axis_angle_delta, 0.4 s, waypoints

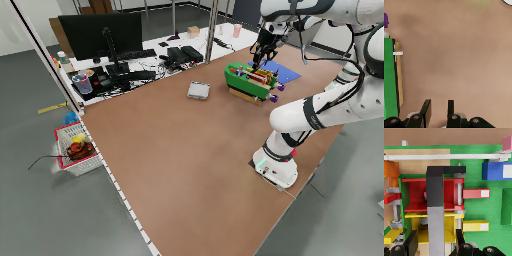R 438 56 248, 2 -1 -100, 97 23 2, 50. L 336 348 353, 0 0 -100, -23 97 0, 24. Camera -50 1170 752, 47 -48 -74, -66 -75 7

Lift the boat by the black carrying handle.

right position: 0.2 0.0 -1.5; rotation: 0.79 -0.62 -0.06 1.1; gripper: 5.0
left position: 0.0 0.0 0.0; rotation: -0.13 -0.61 0.78 0.1; gripper: 2.4
